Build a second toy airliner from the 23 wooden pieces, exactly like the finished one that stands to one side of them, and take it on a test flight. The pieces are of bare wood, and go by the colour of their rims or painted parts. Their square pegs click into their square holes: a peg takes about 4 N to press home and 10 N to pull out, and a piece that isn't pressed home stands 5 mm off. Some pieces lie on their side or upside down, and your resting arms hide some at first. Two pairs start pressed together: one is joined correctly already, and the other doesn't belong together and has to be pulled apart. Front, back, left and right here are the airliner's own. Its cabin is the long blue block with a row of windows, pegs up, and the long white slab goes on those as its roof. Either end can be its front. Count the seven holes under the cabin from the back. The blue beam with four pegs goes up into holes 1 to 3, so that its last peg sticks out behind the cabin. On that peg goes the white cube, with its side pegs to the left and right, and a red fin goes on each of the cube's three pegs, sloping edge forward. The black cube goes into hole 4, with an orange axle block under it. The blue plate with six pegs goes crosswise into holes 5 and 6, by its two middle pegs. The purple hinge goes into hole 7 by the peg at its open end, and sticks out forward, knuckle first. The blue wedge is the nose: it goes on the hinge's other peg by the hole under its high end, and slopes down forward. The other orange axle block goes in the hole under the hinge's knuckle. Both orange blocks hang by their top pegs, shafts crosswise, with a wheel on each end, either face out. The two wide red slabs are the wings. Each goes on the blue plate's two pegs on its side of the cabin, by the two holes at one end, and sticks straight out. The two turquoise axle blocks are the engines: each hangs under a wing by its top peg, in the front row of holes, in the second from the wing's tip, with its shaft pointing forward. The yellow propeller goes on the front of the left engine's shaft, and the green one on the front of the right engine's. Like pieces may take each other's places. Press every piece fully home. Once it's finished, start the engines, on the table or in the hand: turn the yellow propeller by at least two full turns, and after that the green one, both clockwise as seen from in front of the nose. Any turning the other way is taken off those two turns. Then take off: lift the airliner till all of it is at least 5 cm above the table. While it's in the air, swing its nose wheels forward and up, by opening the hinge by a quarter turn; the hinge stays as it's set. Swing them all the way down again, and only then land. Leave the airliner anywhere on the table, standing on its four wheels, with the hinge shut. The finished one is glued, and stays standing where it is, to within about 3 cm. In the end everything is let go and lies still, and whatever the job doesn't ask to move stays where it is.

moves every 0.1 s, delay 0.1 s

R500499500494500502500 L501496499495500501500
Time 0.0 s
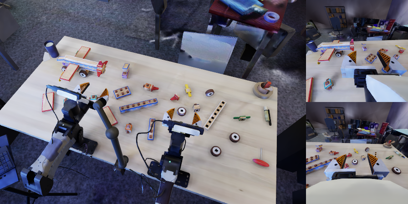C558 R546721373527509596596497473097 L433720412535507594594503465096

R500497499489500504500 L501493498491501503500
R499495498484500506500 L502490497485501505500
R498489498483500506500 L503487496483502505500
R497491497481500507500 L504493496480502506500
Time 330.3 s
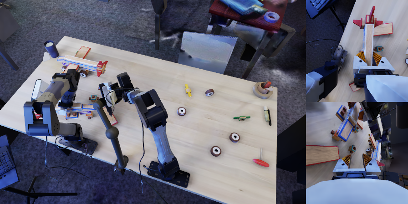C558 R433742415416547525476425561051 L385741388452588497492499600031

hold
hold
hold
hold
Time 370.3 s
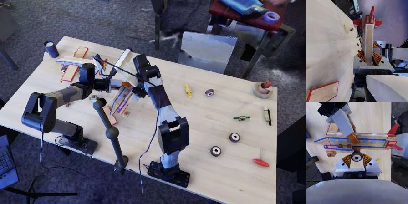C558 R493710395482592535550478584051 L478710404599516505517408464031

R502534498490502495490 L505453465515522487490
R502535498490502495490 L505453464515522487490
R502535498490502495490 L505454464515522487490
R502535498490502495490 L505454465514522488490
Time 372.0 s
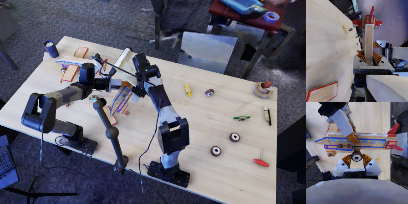C558 R493708394483592535551478583051 L478708404599515504516408463031

R500488501504500501490 L500503500
R500487501504500502490 L500503501
R500488502504500501490 L500504501
R499488502504500501490 L500505502
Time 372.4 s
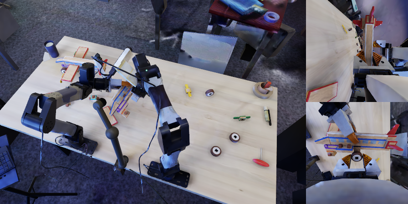C558 R493708394482592535550478583051 L478708404599515504515408463031

R499489502504500501490 L500505502
R500489502504500501490 L499505502
R500489502504500501490 L499505502
R500489502504500501490 L500505502
R500489503504501501490 L500505502
R500490503504501501490 L500505502
R499491503503500502490 L499505502
R499493503503500502490 L499507502
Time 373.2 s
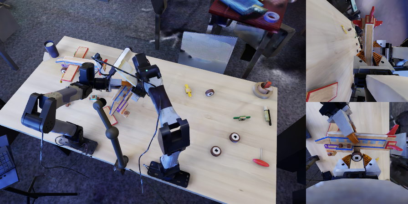C558 R493707394483592536550477583051 L478707403599514503514409462031

R498494502503500502490 L499507502498498502490
R500500500500500500490 L499508502498498502490
L499508502498498502490
L499508502498498502490
L499508502498498502490
R500500500500500500522 L501496499502501499490
R500500500500500500522 L502485496507504496490
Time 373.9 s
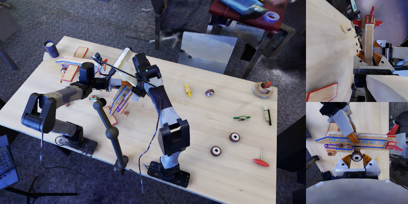C558 R493706393483592536550476583051 L478707403599514503514409462031

R502491496500500500519 L509486501506502497490
R504484491 L515487506503501498490
R514487488496503503500 L521488513502499498490
R525493485494507505500 L524487523501495498490
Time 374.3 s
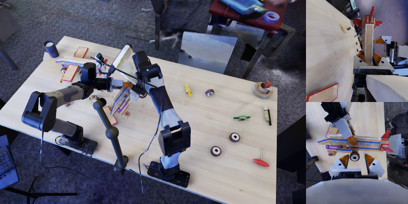C558 R494700394482590541551473582071 L481708402599514500513409460031

R534503485492510508500 L525485529502492497490
R533509487491511511500 L527483530502491496490
R529515492491510514500 L528481531502490495490
R526522495491510516500 L528480532502489494490
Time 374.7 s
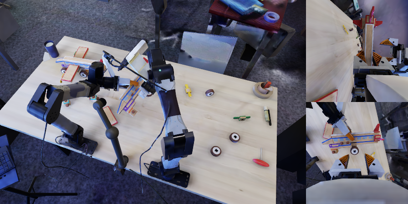C558 R507694392482588545564475573071 L488711408598517503517408465031

R523525500492509517506 L529478533502489493490
R521524506495508518506 L529477534503488492490
R519521512499507518500 L529475534503488491490
R518520516501507518500 L528473534504487489490
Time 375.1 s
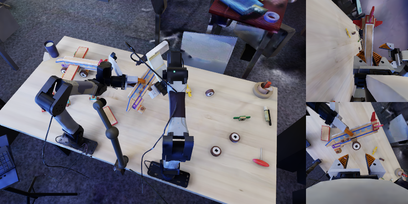C558 R519698393478587545577487563077 L497715414598519509521407470031

R518519518503506517500 L520470528505490489490
R518518520504505516500 L511467522506492490490
R518520521504505516500 L505463516506494490490
R519521522504504515500 L504462513507495490490
